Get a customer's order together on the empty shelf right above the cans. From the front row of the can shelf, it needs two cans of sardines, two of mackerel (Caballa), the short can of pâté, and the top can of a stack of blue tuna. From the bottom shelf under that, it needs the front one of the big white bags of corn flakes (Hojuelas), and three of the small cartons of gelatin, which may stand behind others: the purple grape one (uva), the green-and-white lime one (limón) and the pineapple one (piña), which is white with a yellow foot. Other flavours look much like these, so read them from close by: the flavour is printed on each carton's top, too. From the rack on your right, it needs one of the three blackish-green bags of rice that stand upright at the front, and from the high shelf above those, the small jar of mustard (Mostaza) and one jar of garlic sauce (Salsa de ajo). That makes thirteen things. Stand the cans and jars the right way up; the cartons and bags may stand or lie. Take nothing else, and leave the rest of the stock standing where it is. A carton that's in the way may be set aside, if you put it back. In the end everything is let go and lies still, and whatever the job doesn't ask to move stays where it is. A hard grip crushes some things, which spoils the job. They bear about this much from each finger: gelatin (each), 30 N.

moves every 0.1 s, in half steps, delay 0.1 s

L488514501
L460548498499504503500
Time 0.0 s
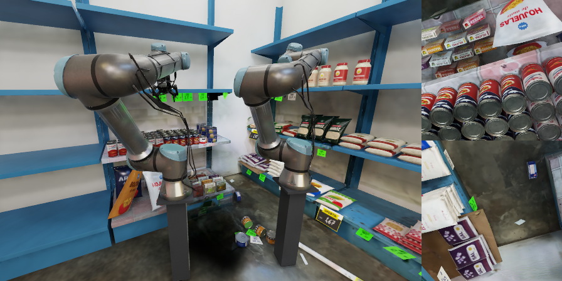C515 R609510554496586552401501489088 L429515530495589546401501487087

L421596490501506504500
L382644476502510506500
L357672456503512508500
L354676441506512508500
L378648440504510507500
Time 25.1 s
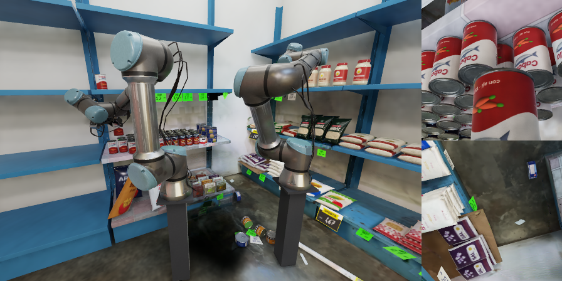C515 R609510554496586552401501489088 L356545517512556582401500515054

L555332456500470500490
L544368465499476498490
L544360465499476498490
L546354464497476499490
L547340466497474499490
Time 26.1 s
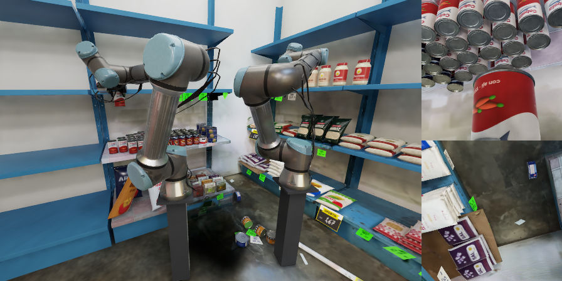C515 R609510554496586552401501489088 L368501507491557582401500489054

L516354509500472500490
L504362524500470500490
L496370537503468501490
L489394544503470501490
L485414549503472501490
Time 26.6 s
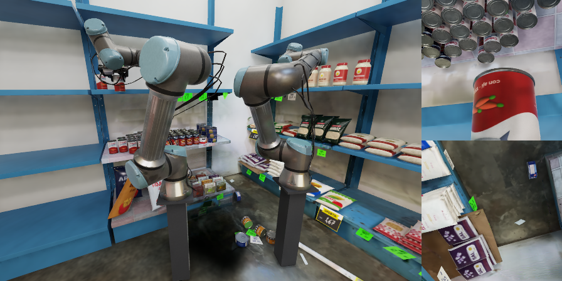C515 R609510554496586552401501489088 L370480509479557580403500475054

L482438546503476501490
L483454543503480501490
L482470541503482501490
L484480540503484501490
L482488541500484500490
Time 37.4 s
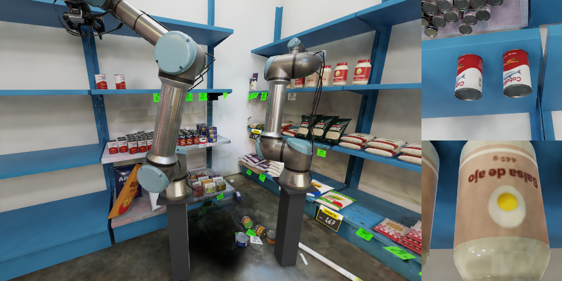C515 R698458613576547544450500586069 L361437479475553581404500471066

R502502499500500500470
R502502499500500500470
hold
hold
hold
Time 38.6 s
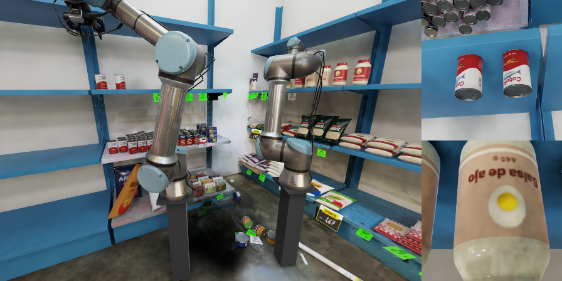C515 R695456612576547545449500586069 L361437479475553581404500471066

R405404492503494493490
R393394492503492491490
R394396497503494491490
R400402498503494491490
R426426497503496493490
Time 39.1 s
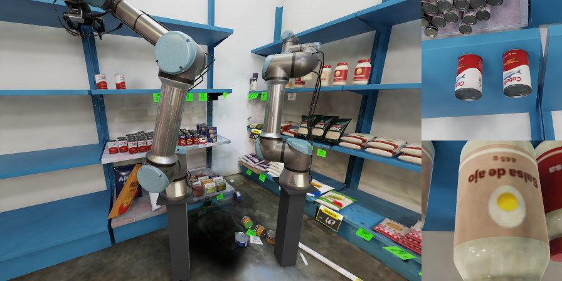C515 R682444612576544547446502584069 L361437479475553581404500471066

R450450497502496496490
R472470497
R484482498
R491488497
R493490497
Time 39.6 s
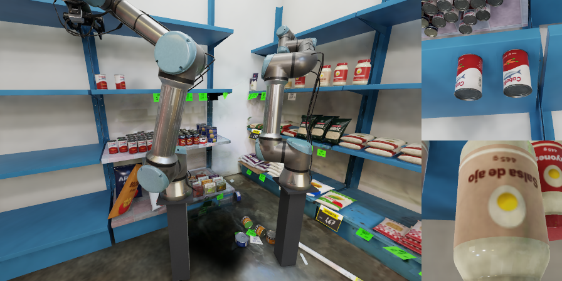C515 R675437611576542549445502583069 L361437479475553581404500471066

R496492498
R496494498
R499496498
hold
hold
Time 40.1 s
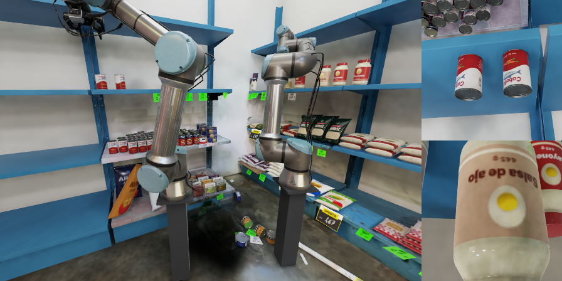C515 R674436611576542550445502583069 L361437479475553581404500471066

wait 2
R486502514500496500490
R441508549498484501490
R369516603497462502490
R274528659495438503490
R297526642495444503490
R211532668496426505490
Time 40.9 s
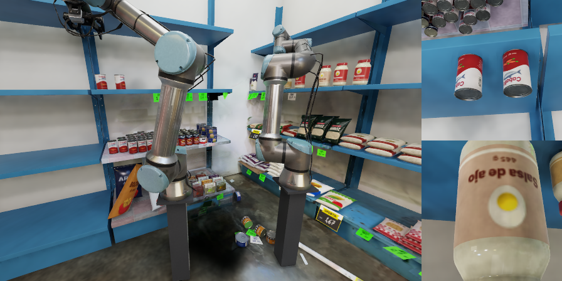C515 R661437621569543559434502575069 L361437479475553581404500471066

R273526624497444502490
R174534642495422503490
R240528605497440502490
R301522576497454502490
R205528581497434502490
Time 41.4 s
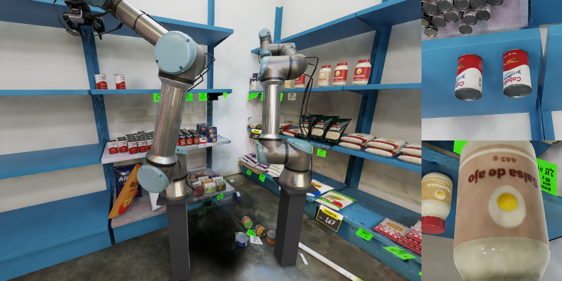C515 R622441642544545577413502549069 L361437479475553581404500471066

R263524561497448502490
R122536562497418502490
R191530542497434502490
R260524527498450501490
R165530504497430502490
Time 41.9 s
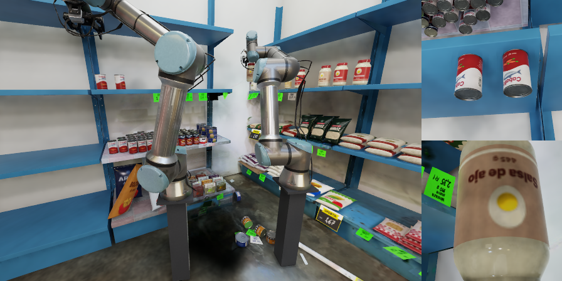C515 R579445651517547587402502518069 L361437479475553581404500471066

R235524497498446501490
R286520494498456501490
R182530461498434501490
R246526464498448501490
R293522468498458501490
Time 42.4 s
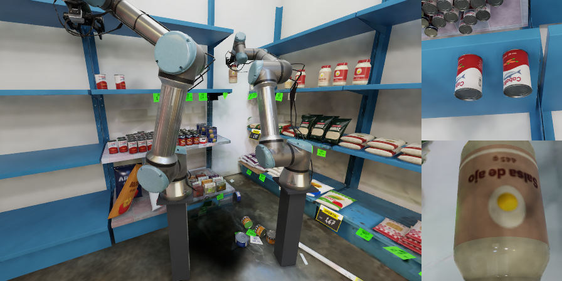C515 R540448651492547588400501490069 L361437479475553581404500471066

R200528427498438501490
R263524438498452501490
R159532385498428501490
R231528401500444500490
R298522422500456500490
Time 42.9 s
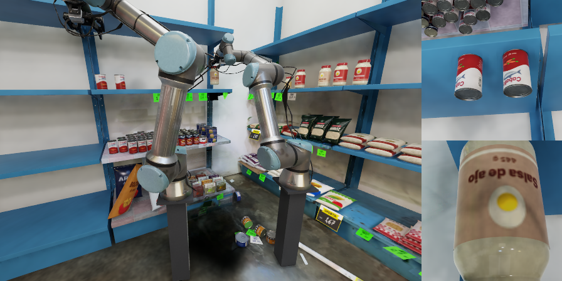C515 R499451641467547582407500462069 L361437479475553581404500471066

R258526384501448502490
R318520408501460502490
R266524368501448502490
R321520396500460500490
R314522382500456500490
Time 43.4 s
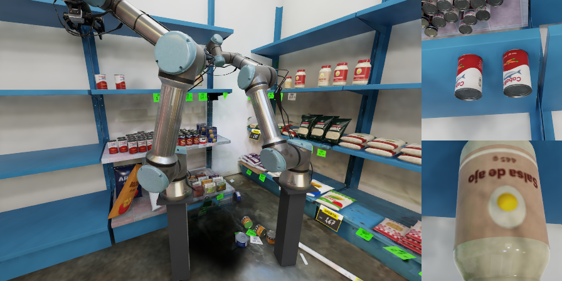C515 R466454625447547571420500440069 L361437479475553581404500471066

R347520398498464501490
R388516423498474501490
R428514450498482501490
R459510472500490500490
R478508486
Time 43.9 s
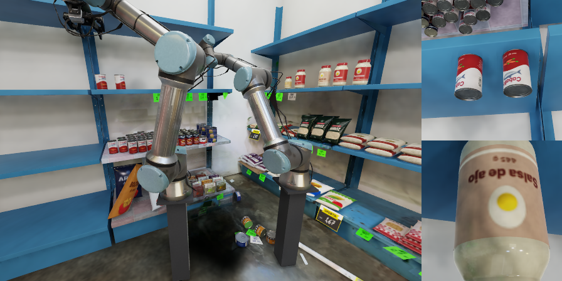C515 R446456612436546561431500428069 L361437479475553581404500471066

R488506493
R493506497
R496508501
R498506501
R499504503
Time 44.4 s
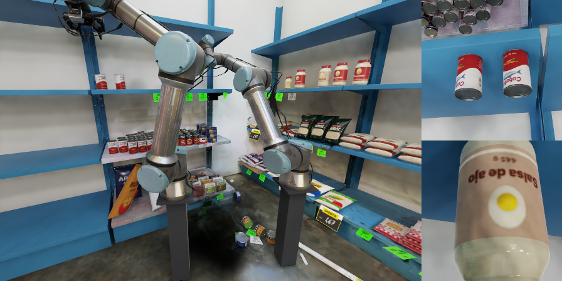C515 R444456610435546560432500427069 L361437479475553581404500471066

hold
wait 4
R498504501
R495514503
R493520504
R492524503
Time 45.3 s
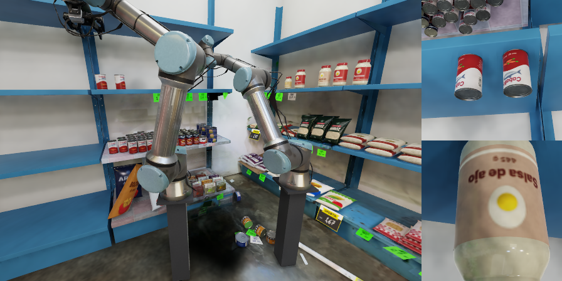C515 R443457611435546560432500426069 L361437479475553581404500471066

R492524503
R493522500
R494514499499500498514
R496508498500500500512
R498502497500500500512
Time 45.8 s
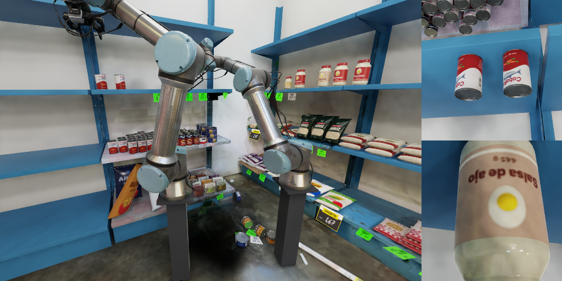C515 R442461612435547560432500427069 L361437479475553581404500471066

R499502498500500500512
R499502498500500500512
hold
hold
hold
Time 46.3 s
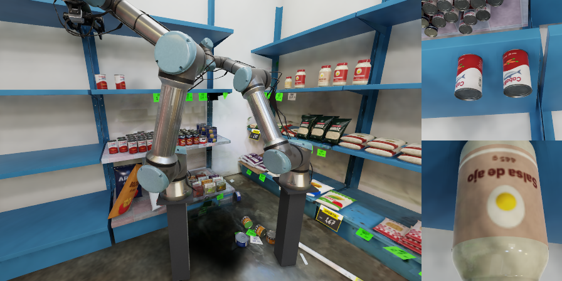C515 R442461612435547560432500427081 L361437479475553581404500471066

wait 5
R510488491
R521478481
R535462469
R549450462499502498500
R553444464499504498492
R551444468499506498492
